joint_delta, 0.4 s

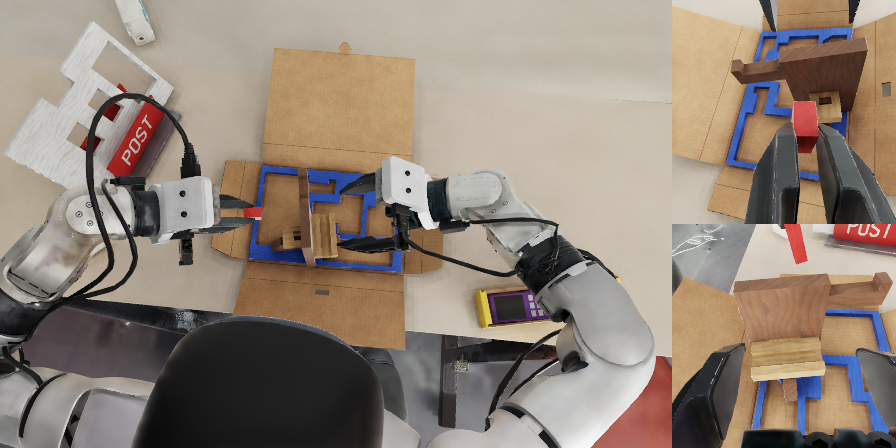R joints -71 -57 76 10 64 -6 57, 265 -1 110, -20 87 -45, 98 20 -4, 67. L joints -9 76 9 -37 -43 33 -51, 238 120 138, 35 -73 -59, -94 -26 -24, 11. Camera 83 -21 684, 29 6 -96, 19 -98 0

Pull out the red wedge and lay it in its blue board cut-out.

R377451475392679774332467 L542526521431615481563489
